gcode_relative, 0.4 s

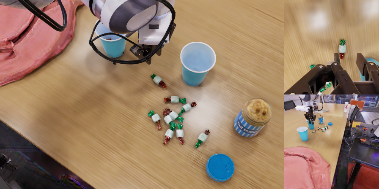R 669 6 124, -1 -2 -100, 100 -4 -1, 34. Camera 299 -316 921, 30 30 -91, 70 -72 0

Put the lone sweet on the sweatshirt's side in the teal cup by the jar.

G91 G1 X0.4 Y-12.2 Z-19.5 A0.1 B0.3 C0.5 S34.1
